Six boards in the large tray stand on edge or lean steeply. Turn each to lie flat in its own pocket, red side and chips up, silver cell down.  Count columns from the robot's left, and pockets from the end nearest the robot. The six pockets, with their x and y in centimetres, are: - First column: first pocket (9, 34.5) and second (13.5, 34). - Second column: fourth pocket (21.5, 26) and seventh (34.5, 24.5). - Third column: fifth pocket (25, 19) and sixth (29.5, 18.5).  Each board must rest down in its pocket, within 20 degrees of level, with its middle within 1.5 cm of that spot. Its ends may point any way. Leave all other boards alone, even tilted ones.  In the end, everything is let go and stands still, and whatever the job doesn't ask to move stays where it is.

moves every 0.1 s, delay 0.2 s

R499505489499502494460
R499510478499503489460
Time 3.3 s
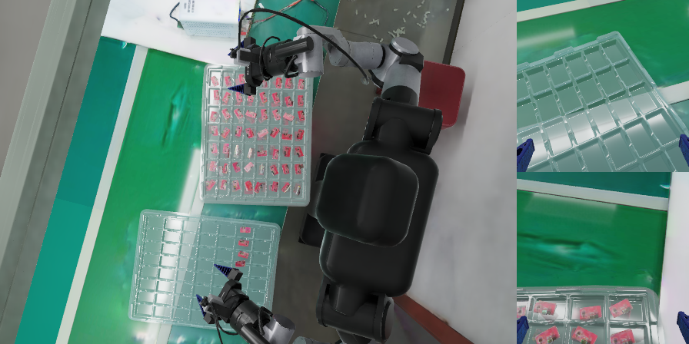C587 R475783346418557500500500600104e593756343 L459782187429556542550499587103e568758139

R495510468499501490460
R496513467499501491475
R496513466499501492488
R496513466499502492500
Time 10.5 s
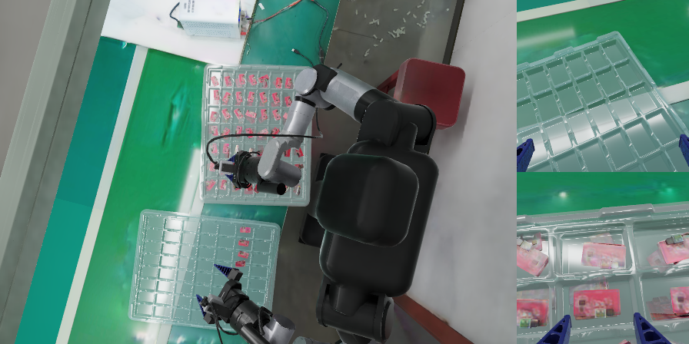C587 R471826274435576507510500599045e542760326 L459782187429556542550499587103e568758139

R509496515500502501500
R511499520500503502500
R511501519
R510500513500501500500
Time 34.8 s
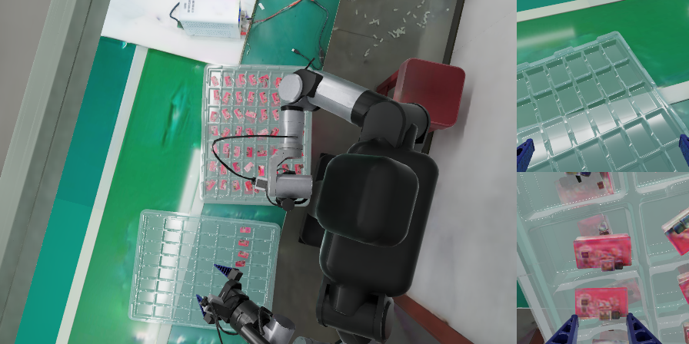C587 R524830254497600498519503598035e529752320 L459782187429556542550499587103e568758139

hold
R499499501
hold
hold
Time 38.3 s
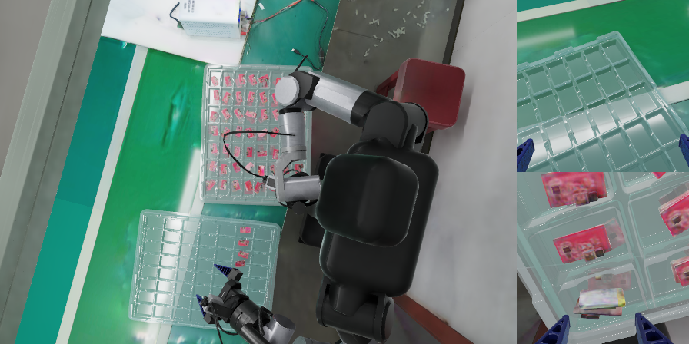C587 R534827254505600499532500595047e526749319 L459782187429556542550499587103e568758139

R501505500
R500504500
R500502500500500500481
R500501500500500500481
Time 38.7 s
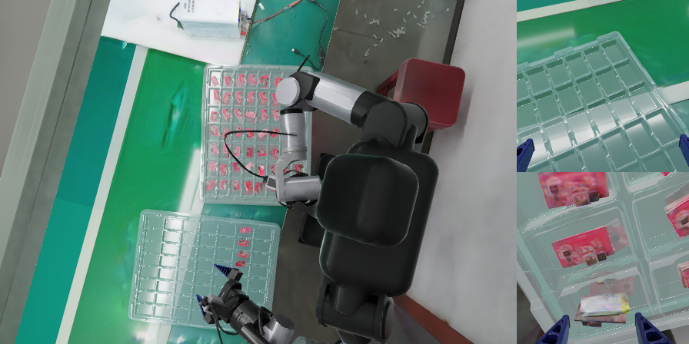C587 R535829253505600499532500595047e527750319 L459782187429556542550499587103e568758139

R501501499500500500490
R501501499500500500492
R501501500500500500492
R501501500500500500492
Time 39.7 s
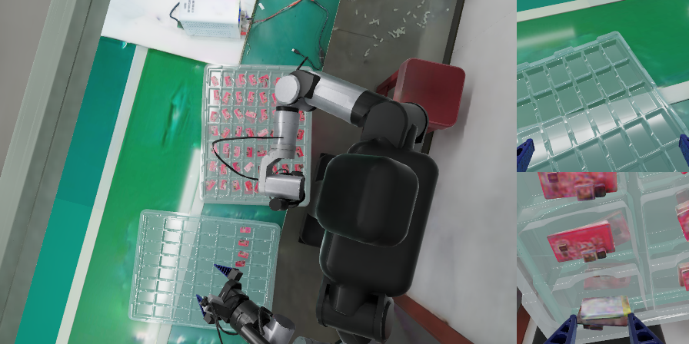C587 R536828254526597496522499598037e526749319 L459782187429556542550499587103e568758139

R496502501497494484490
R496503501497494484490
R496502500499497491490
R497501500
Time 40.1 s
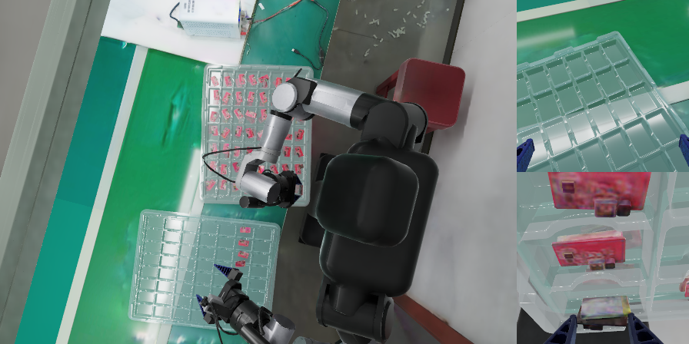C587 R536829254549587495510500600037e524750313 L459782187429556542550499587103e568758139

hold
hold
hold
R499499499500500500514
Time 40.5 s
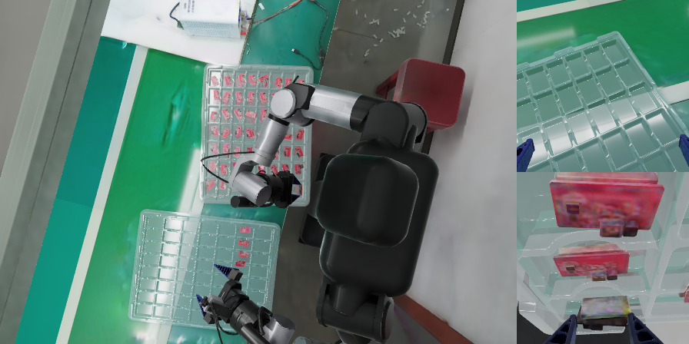C587 R535829254553585496509500600037e523750310 L459782187429556542550499587103e568758139

R499499499500500500511
R500499500500500500507
hold
hold
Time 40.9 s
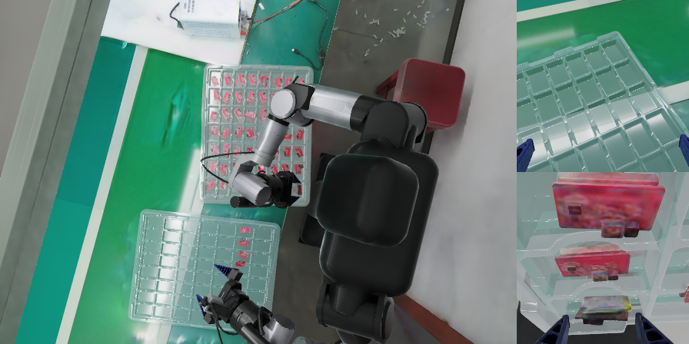C587 R535829254553585496508500600047e523750310 L459782187429556542550499587103e568758139

hold
R496489501500499509500
R492478501501499517500
R488472501500497519500
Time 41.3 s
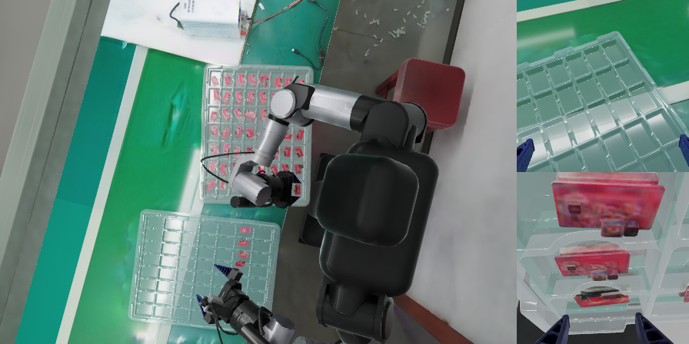C587 R535828254551586496509499600047e523749311 L459782187429556542550499587103e568758139

R485473502500496519500
R480474504500497520500
R478473505500497519500
R474473506501497519500
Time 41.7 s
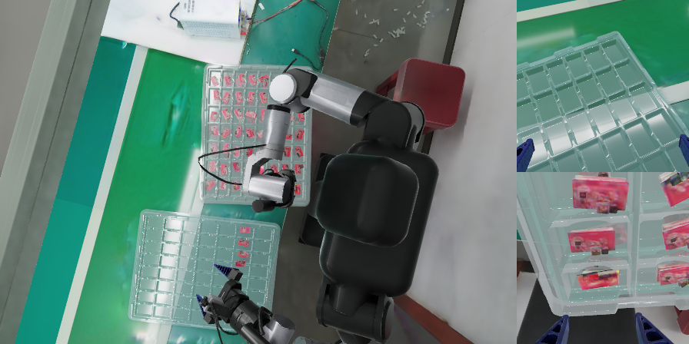C587 R529818256525597498507500600047e521741318 L459782187429556542550499587103e568758139

R471473506501497519500
R483484503500498511500e495481504
R496495501500499503500e497490502
R501501501
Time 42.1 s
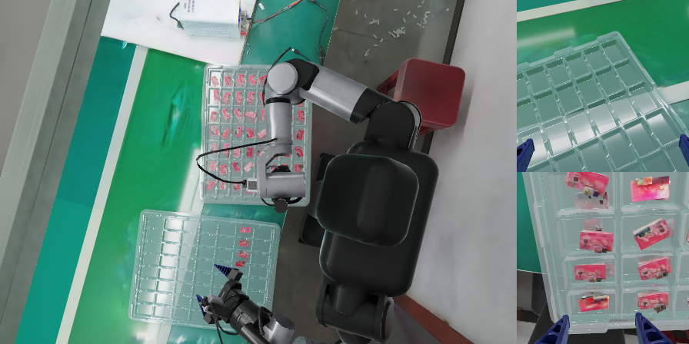C587 R518808258500600500504500600047e519733322 L459782187429556542550499587103e568758139

hold
hold
hold
hold
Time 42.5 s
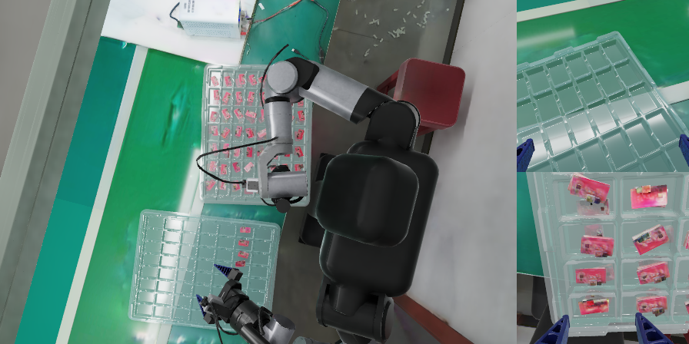C587 R518807258498600500503500600047e518731322 L459782187429556542550499587103e568758139

hold
hold
hold
hold
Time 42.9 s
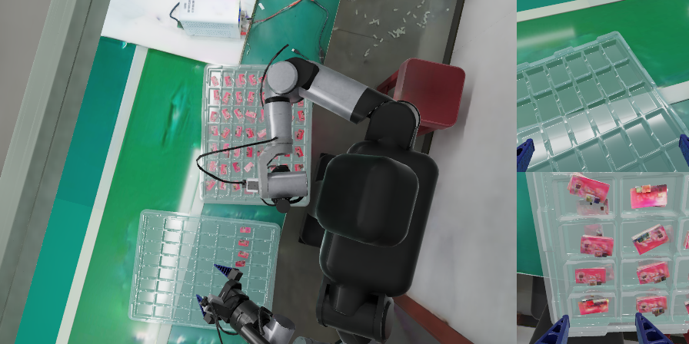C587 R518807258498600500503500600047e518731322 L459782187429556542550499587103e568758139

hold
hold
hold
hold
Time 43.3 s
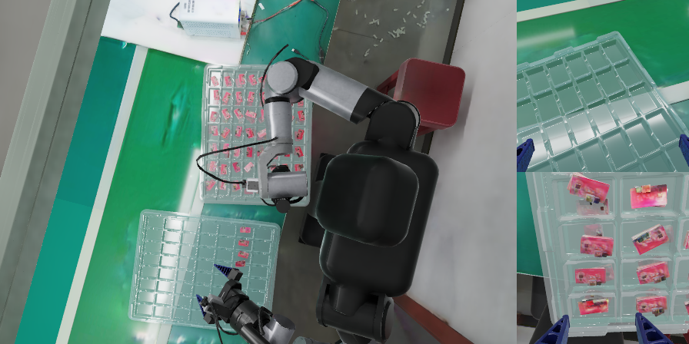C587 R518807258498600500503500600047e518731322 L459782187429556542550499587103e568758139

hold
hold
hold
hold
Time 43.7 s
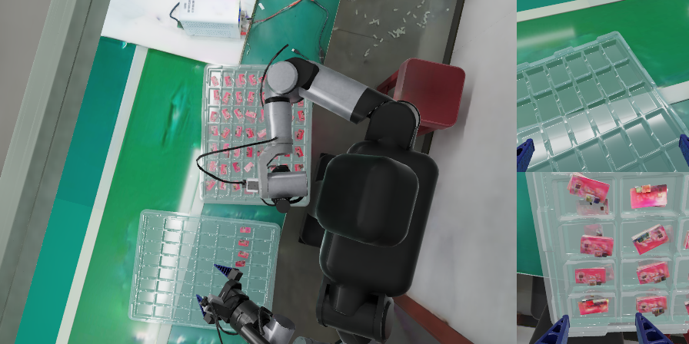C587 R518807258498600500503500600047e518731322 L459782187429556542550499587103e568758139

done
